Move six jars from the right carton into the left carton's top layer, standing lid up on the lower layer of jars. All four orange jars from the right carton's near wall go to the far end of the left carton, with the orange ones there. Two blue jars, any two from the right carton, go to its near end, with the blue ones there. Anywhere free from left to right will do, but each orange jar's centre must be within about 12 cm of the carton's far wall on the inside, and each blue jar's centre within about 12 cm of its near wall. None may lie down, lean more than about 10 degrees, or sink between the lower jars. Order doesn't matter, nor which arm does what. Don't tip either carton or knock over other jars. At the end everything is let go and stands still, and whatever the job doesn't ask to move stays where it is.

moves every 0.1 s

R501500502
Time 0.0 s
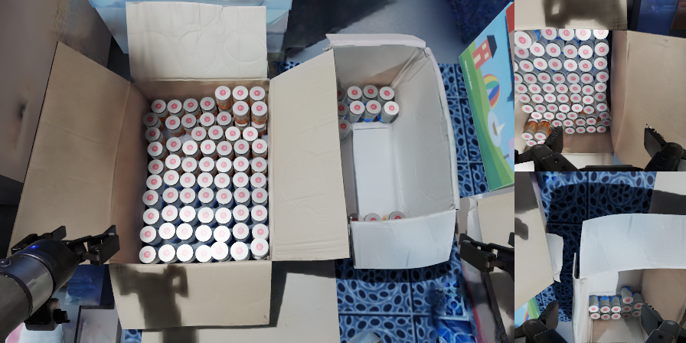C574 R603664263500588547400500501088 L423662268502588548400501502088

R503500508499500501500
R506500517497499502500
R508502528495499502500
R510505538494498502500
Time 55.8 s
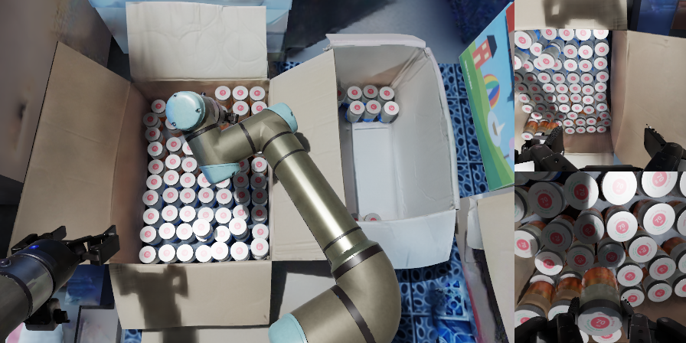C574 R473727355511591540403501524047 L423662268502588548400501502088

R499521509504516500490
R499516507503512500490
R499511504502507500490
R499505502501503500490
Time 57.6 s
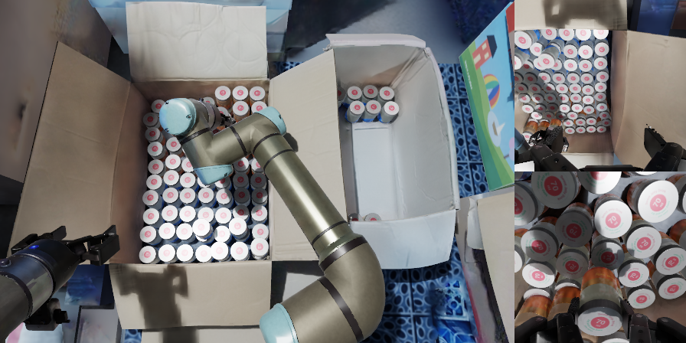C574 R472734357517589542407500537047 L423662268502588548400501502088

R501503501
R501502501
R501503500
R501503501
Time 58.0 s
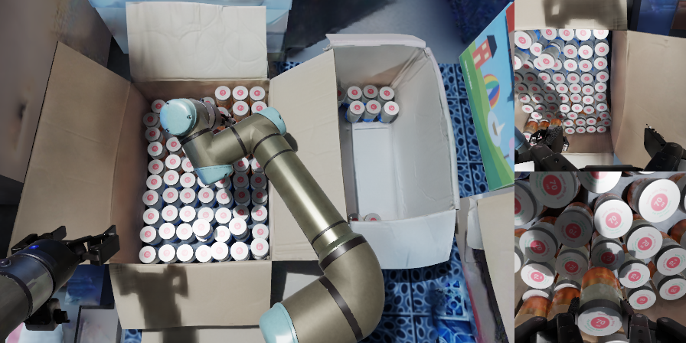C574 R472735357517589542407500538047 L423662268502588548400501502088

R501504500
R501503501
R501503501
R501503501
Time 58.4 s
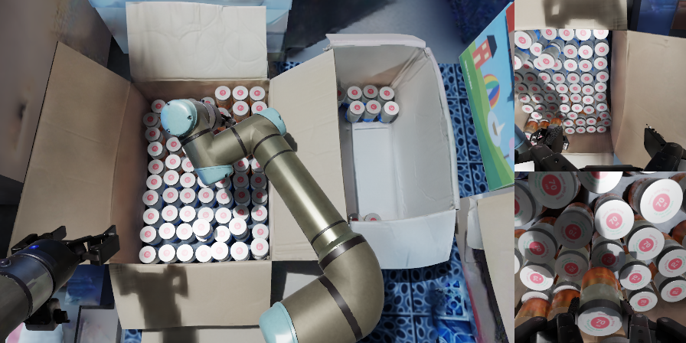C574 R472736357517589542407500538047 L423662268502588548400501502088

R500503501
R501502500
hold
hold
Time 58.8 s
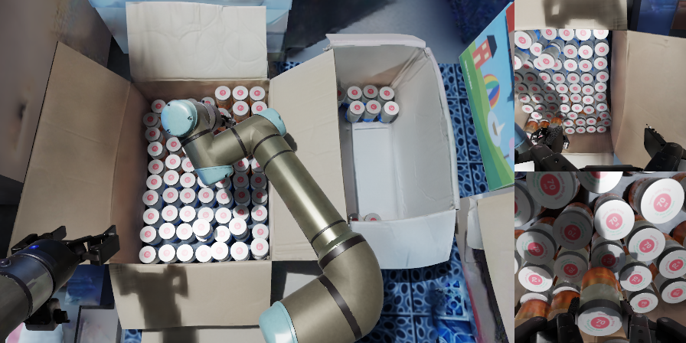C574 R472737357517589542407500538047 L423662268502588548400501502088

hold
hold
R500499500499500500514
R500499500499500500510
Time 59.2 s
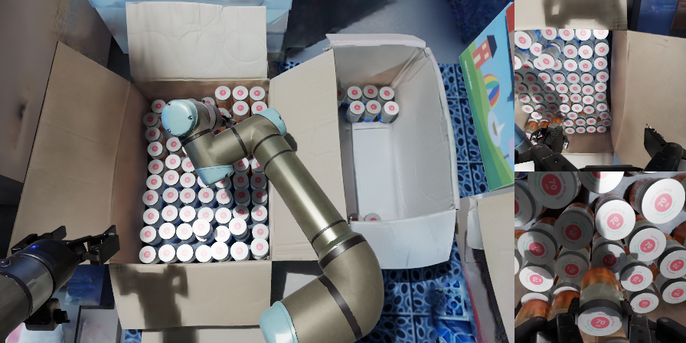C574 R473736357517590541407500537048 L423662268502588548400501502088

R500499500500500500510
R500502500500500500506
hold
hold
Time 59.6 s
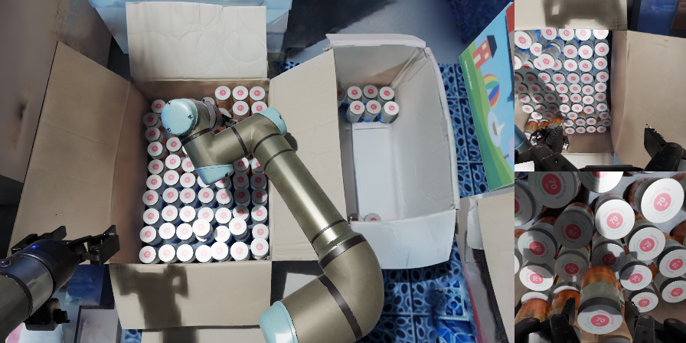C574 R473736358517590541407500537056 L423662268502588548400501502088

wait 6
R499495498
R498489495
R497484493
R497481493
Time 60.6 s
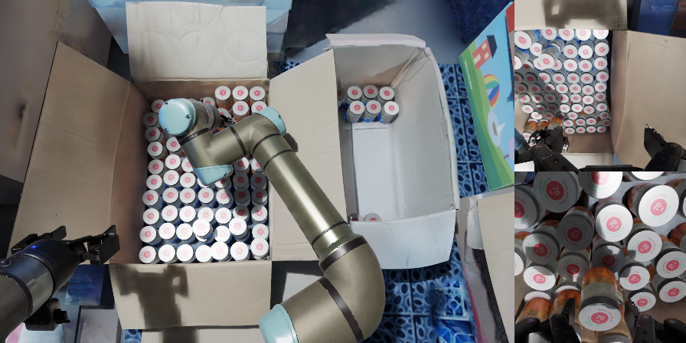C574 R472734356517590541407500537056 L423662268502588548400501502088

R497482493
R498487496
R499493498
R500497500
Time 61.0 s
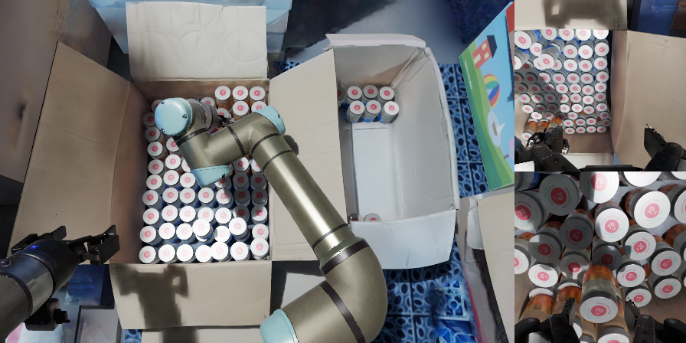C574 R471730354517590541407500537056 L423662268502588548400501502088

R500498500
R500497500
R500497500
R500498500
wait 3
R501499500
R504496500499498499500
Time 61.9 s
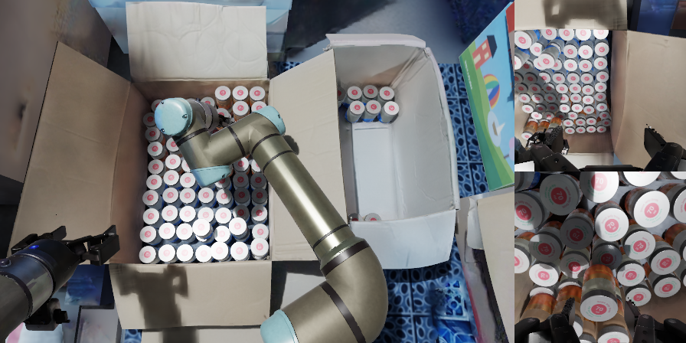C574 R471730354517590541407500537056 L423662268502588548400501502088

R509492499498496498500
R515488499497494497500
R520484498496492497500
R525481497495490496500
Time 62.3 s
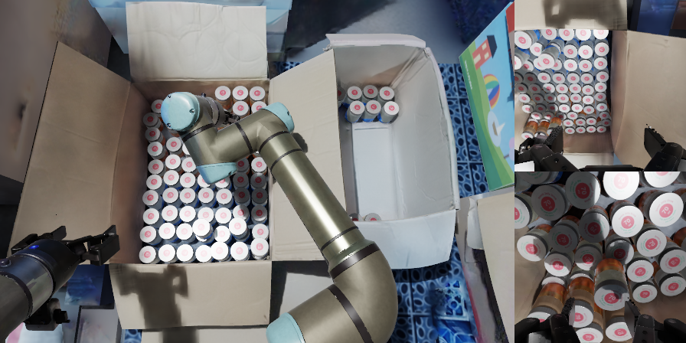C574 R477725354516591539405505530056 L423662268502588548400501502088

R529478495493488496500
R532475493493486496500
R535472492492484496500
R537470489492483495500
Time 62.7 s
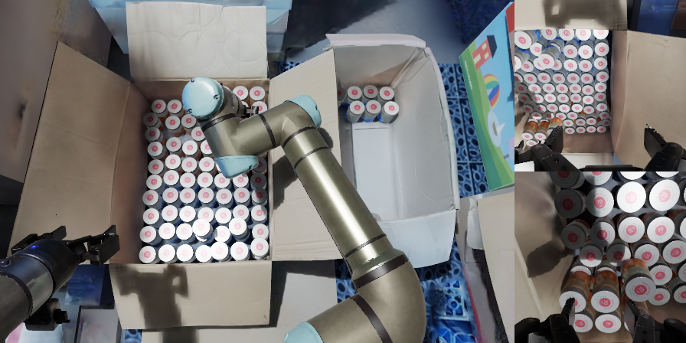C574 R488715351515593534401511511056 L423662268502588548400501502088

R540468487491482495500
R542467483491481496500
R543466481491479497500
R543466478491478497500
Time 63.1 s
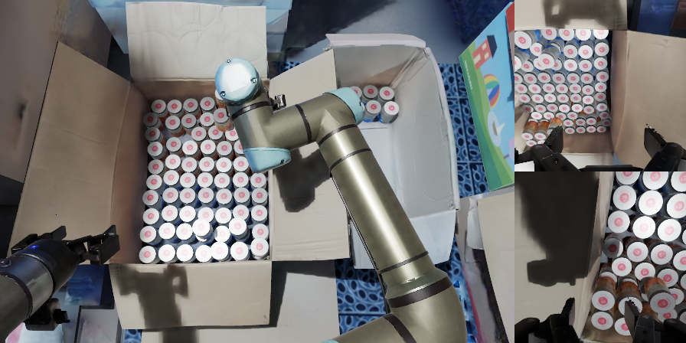C574 R501705346512595527402516489056 L423662268502588548400501502088

R544466475491478497500
R544467472491478498500
R543467469492477499500
R541468467492476500500
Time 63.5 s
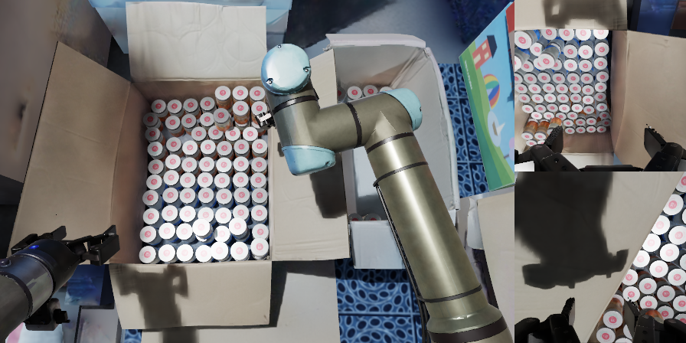C574 R519691334507598519411515456056 L423662268502588548400501502088

R539469465493476500500
R537470464493477501500
R534472462494477501500
R531474461495478502500
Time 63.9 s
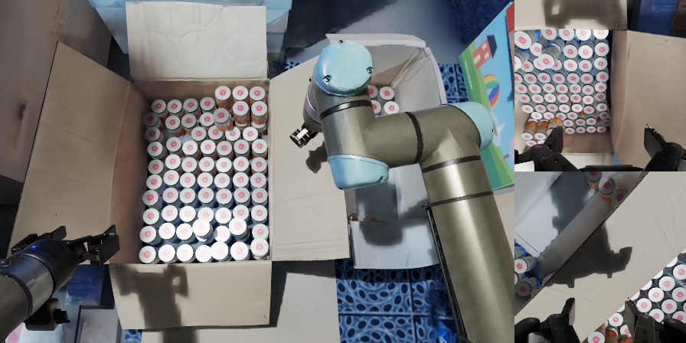C574 R531681323502599513426510434056 L423662268502588548400501502088

R528476461496478502500
R526478462496479503500
R524480463497480503500
R521482464497482503500
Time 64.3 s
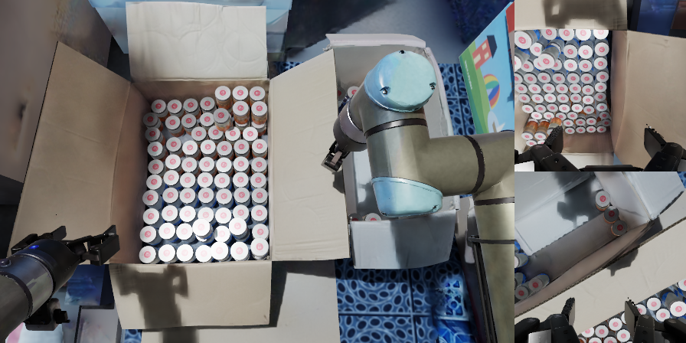C574 R541672307496600507448504414056 L423662268502588548400501502088

R517484466498483503500
R514486468498484503500
R512489471499486503500
R510490475499488503500
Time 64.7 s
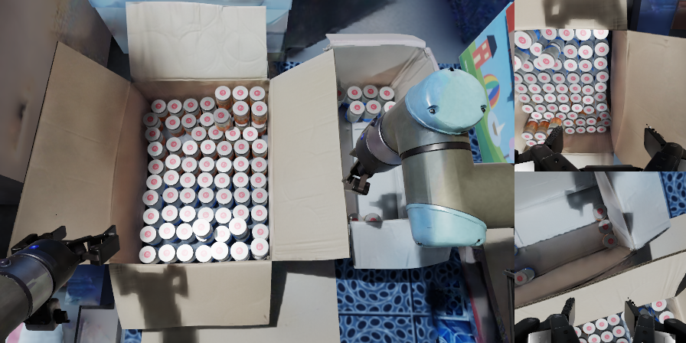C574 R546666295491599504466501406056 L423662268502588548400501502088

R508492479500490503500
R506494483500492502500
R505496487500494502500
R503498493499496501500
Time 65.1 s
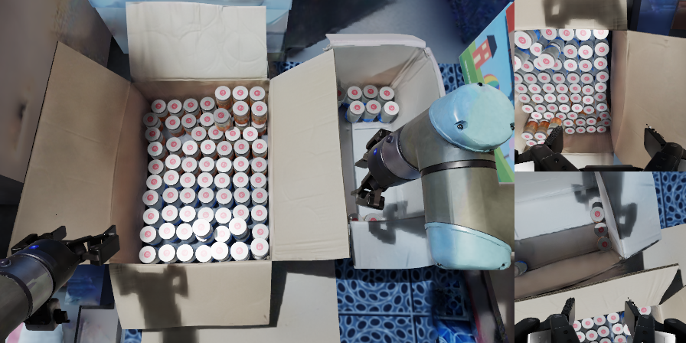C574 R548664289488599504475500403056 L423662268502588548400501502088

R501500497
hold
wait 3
R501502501
R503506503499497500500
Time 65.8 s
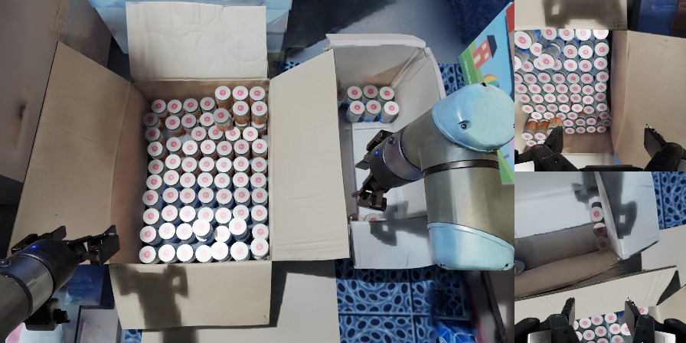C574 R548664289488599503477500403056 L423662268502588548400501502088

R506513505499494500500
R510521508498491500500
R513528509497488500500
R516533511496486500500
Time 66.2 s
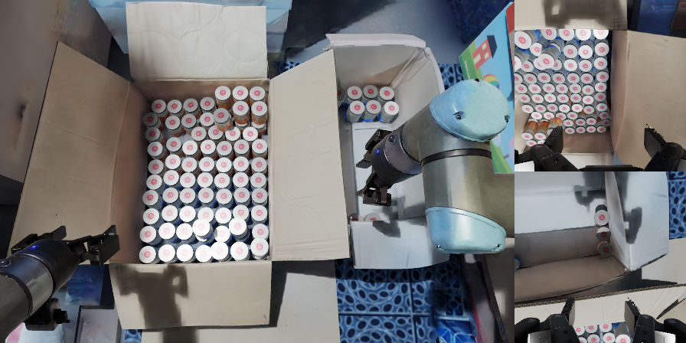C574 R552672292488599498489497401056 L423662268502588548400501502088

R519538511496483500500
R521543511495481501500
R523547510495479502500
R525550509494478503500
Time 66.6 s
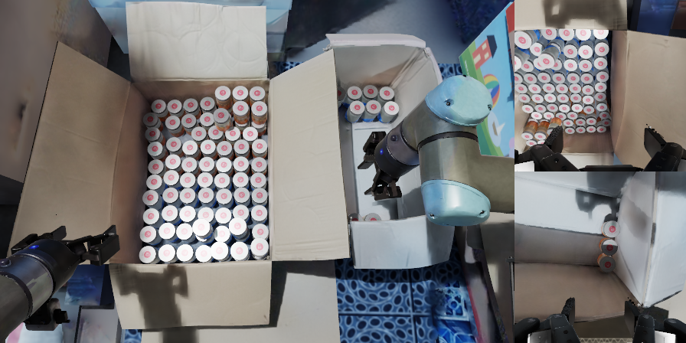C574 R560688295488599489513491401056 L423662268502588548400501502088

R526552507495478504500
R527554504494477506500
R527554501495477507500
R526554499494476508500
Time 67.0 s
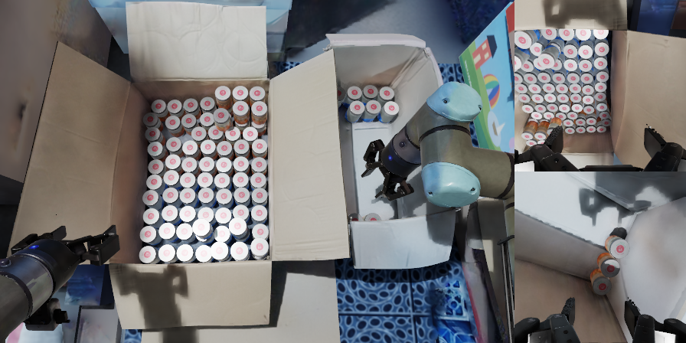C574 R569707296485596478542486410056 L423662268502588548400501502088

R525553496495477508500
R524552494495477509500
R523549491496479510500
R521546490496480510500
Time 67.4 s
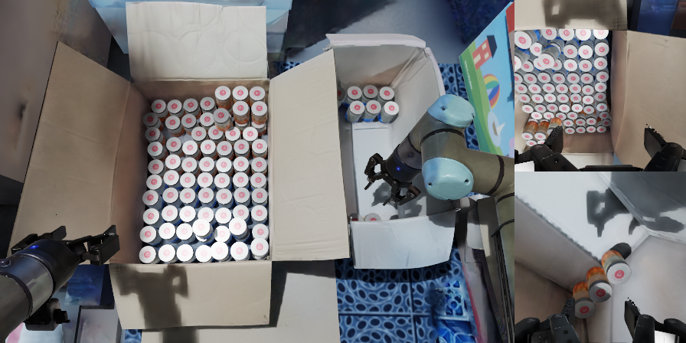C574 R578726294482593468567488427056 L423662268502588548400501502088

R519542489497482510500
R517538489498483510500
R515533489498485510500
R512528489498487508500
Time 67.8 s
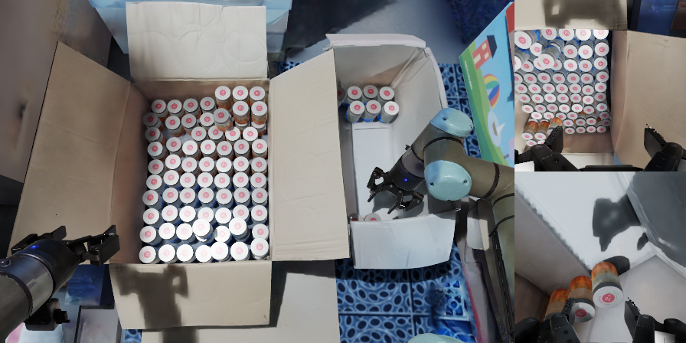C574 R584739290478589461582495443056 L423662268502588548400501502088

R509523491499490507500
R507517493499493505500
R504510496500496503500
R502504498
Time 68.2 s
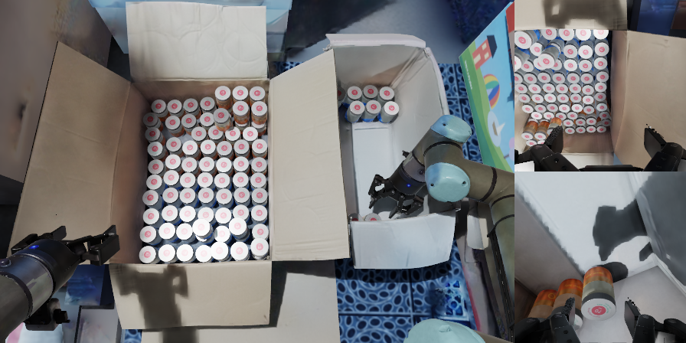C574 R586745287476588458586500450056 L423662268502588548400501502088

hold
hold
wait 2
R499504499500500501506
R498507497499500501506
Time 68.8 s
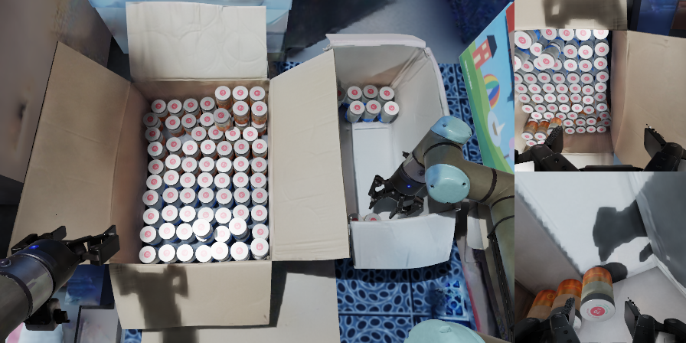C574 R586745287476588458587500450059 L423662268502588548400501502088

R497509496499500500506
R497508496
R497506497
R498506498
